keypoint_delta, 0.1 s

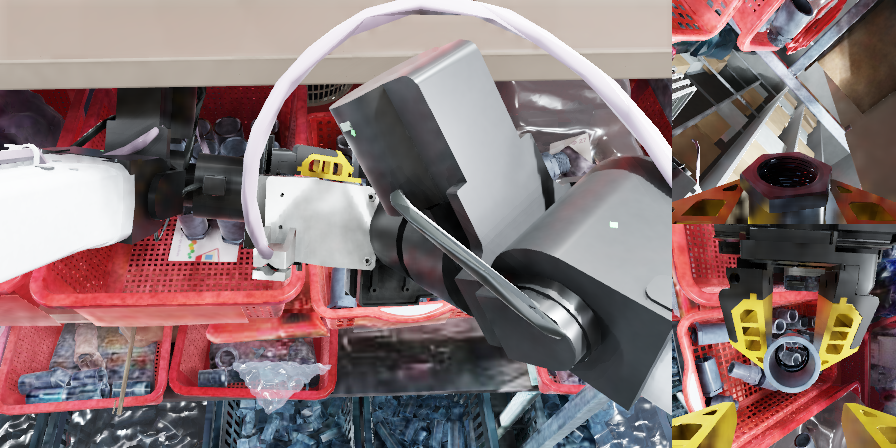R 26 354 261, -27 70 66, 5 -68 73, 52. L 9 402 310, 98 17 1, 11 -68 73, 33. Camera 616, 0 82 58, 100 0 0

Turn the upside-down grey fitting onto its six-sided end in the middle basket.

R498501502500503496501497503 L500500500499508492501493508
